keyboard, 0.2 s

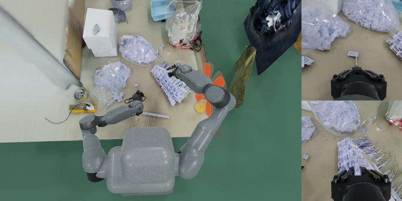R 165 1184 684, -21 87 45, 90 0 43, 19. L -97 1337 603, -5 63 77, 95 -21 23, 1. Camera 1346, 1 93 36, 100 -1 0

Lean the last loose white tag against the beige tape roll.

L> r25 x1
